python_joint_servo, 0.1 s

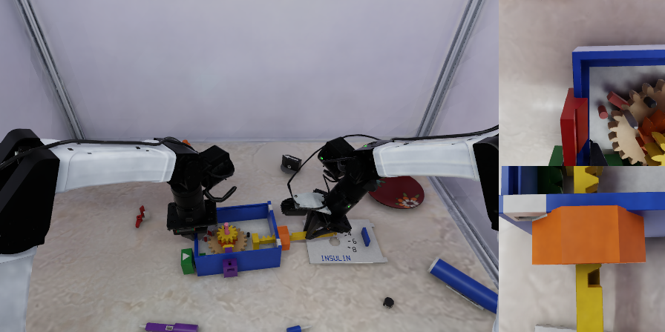R joints 29 112 78 -42 -27 -64, 309 -128 63, -7 49 -87, 99 13 -1, 13. L joints -45 116 89 -58 -6 -52, 301 132 67, 13 2 -99, 13 -99 0, 8. Camera -169 10 665, 77 0 -64, 0 -100 0
right.servo_j([0.510, 1.963, 1.353, -0.741, -0.465, -1.119])
right.gripper.move(0.013)
left.servo_j([-0.782, 2.026, 1.549, -1.011, -0.113, -0.900])
left.gripper.move(0.008)

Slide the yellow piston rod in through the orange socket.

right.servo_j([0.518, 1.965, 1.352, -0.735, -0.458, -1.107])
right.gripper.move(0.009)
left.gripper.move(0.004)
